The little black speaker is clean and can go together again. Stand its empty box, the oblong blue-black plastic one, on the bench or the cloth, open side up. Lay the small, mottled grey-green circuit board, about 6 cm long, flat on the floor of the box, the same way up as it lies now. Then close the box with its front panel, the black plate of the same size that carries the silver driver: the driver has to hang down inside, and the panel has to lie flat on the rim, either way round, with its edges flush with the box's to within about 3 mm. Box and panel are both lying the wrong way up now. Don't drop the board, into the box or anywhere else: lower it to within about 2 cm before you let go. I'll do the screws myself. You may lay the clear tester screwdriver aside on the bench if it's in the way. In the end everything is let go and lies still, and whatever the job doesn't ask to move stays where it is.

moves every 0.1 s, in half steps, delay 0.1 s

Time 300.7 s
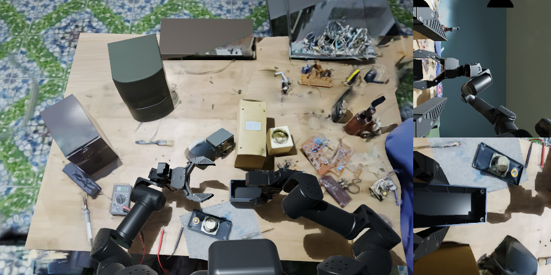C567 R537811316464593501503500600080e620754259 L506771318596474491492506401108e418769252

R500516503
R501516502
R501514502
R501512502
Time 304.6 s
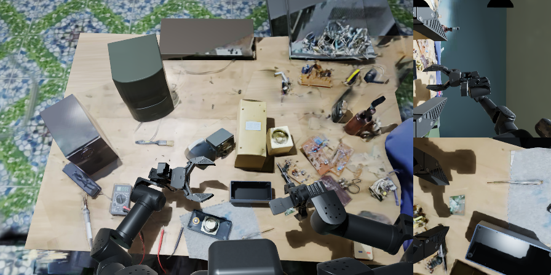C567 R577811302506600502470499595086e639730249 L506771318596474491492506401108e418769252

hold
hold
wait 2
R494530499498504501500
R490560500498510501500
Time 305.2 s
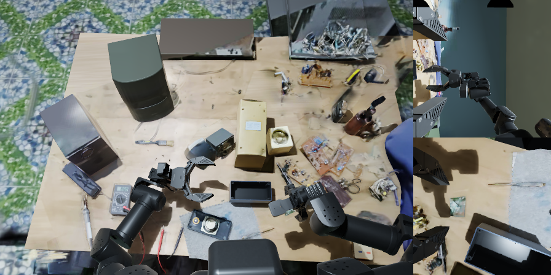C567 R577812301507600503469499595086e639731249 L506771318596474491492506401108e418769252

R492554493497508500500
R497542492
R502540499
R505540496
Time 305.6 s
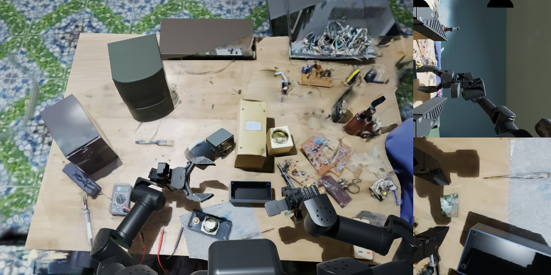C567 R575821301507600502473500596086e636736249 L506771318596474491492506401108e418769252

R505532496
R503518498500502500460
R500506497500502500460
R500502497500500500464
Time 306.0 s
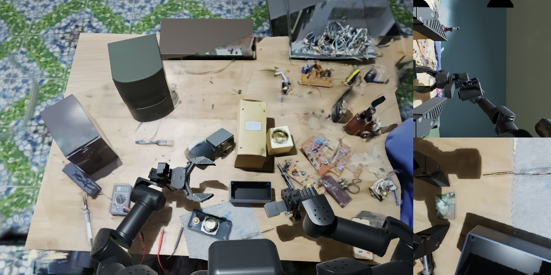C567 R576826301507600502473500596070e636738249 L506771318596474491492506401108e418769252

R499502498500500500482
R500502500500500500487
R502502499500500500487
R502504499498500501487
R502486499
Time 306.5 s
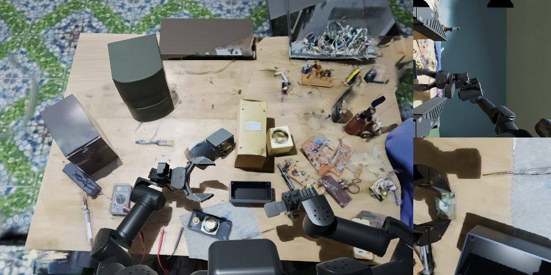C567 R576826301506600502473500596057e636738249 L506771318596474491492506401108e418769252

R503470498
R502446503
R502432503
R502454506
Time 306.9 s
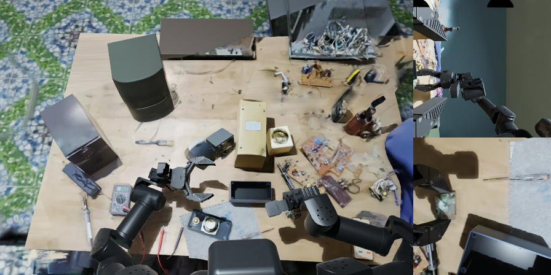C567 R576819300506600501473501596057e637736249 L506771318596474491492506401108e418769252

R502484506
hold
hold
hold
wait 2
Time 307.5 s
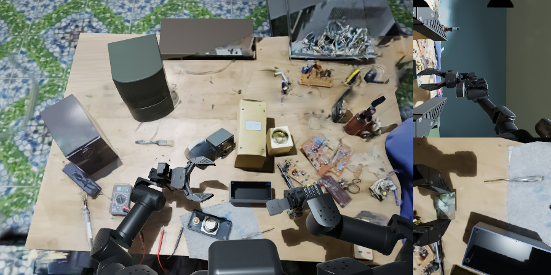C567 R576815301506600502473500596057e638734249 L506771318596474491492506401108e418769252

hold
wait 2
R491488517504490502490 L495510491500504510470
R481478535508478504490 L490522480502510519470
R474466548510472503490 L482532473505514526474
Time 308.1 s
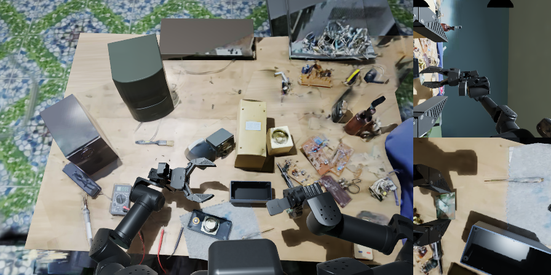C567 R574814303505600503468499595057e638733250 L505772316597478489490505401098e416768252

R470462553507472502490 L480538467506514528487
R470468546505480504490 L483530475504510522500
R466470544505480504490 L482534471506510521500
R454468543504474502490 L478542461507512525500
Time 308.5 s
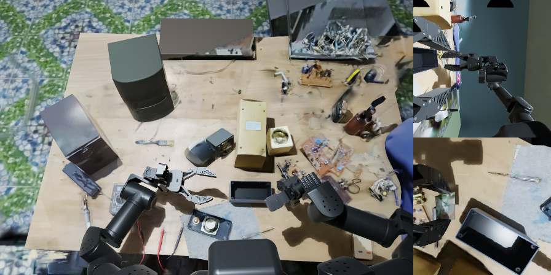C567 R569808311502600508452494588057e636733253 L502779311598495480480506402078e410764252

R459472539504478502490 L478538469506510521500
R453474534503476500490 L478538469507510522500
R444476528502470499490e472504549 L475548461509512528500
R454484523501478502490e482494539 L479534473506508521500
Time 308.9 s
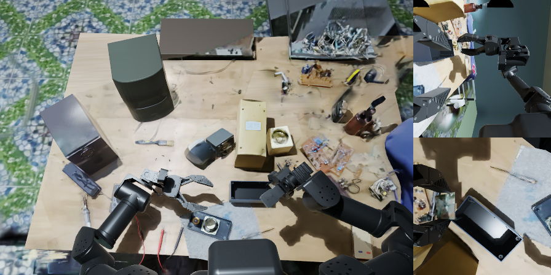C567 R560802318501600509437493577057e632736260 L497788303595513473472507404078e405760251

R460488513502476499490 L482530473507508522500
R449490506502468499490 L479542466510510530500
R439492499500462500490 L476540468513512533500
R446496496499464498490 L481536469512512531500
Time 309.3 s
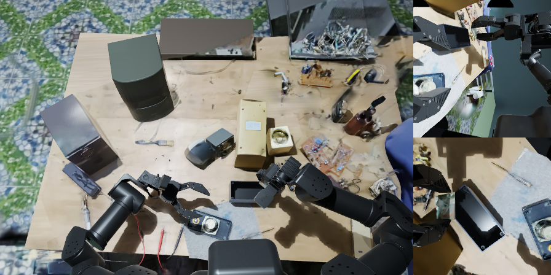C567 R551800320499600510422493563057e628736267 L493797297589532468464506407078e400755249

R454500493499464496490e476490538 L485528477513512533500
R460502490499466496490e481484535 L485524481512512531500
R476500495500478497490 L493508490509508518500e493492500
R481502495499478498490 L493508490509508518500
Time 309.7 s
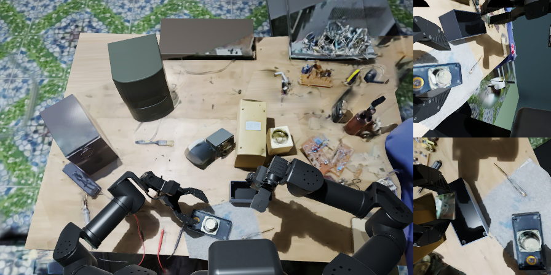C567 R543800318499600509410495543057e623735273 L490802293577553465456505410078e396750250

R481504492499474498490 L493512490510508523500
R482502493499480498490e490482520 L494506492507508520500
R484502492499480498490e490478523 L495504494507508520500
R486502495499474496490 L494508495510508523500
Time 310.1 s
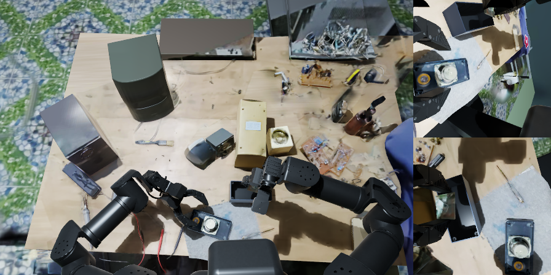C567 R540800317499600508404497528057e621733277 L489805291567565464451502413078e395748250

R486502495499476496490 L496504495510508520500
R485502494499474496490 L496504495508508517500
R485504491498468497490 L495504496508506517500
R489504496499478498490e489476521 L499500498506504511500
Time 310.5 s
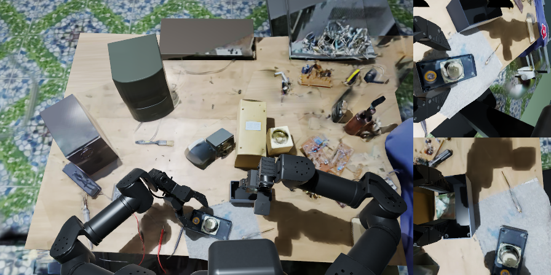C567 R537800316500600507400499509057e619731280 L488806290555576465446500416078e395747252

R496502501500492500490e495476514
hold
hold
hold
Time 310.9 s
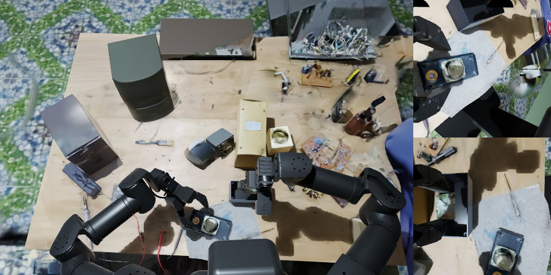C567 R536800316500600507400500503057e617729282 L488806290552578466445500416078e395746253

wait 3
R500530500506498498490
R502560499513496497490
R500564490512494499490
R501556489
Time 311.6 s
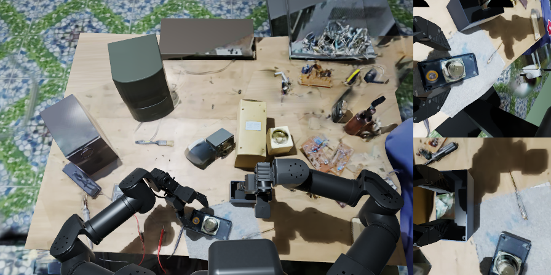C567 R536808316500599513400500501057e617731281 L488806290552578466445500416078e395746253

R502550496
R502546496
R496532495
R498526497
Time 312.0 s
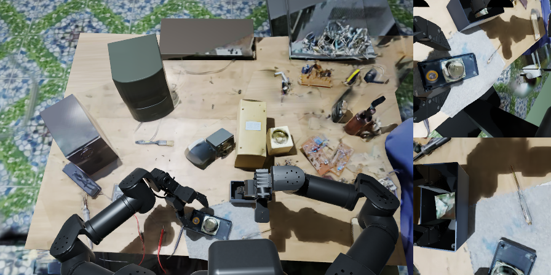C567 R537817316500599515400500500057e617734280 L488806290552578466445500416078e395746253

R497522500
R499522498
R498516497
R498516497
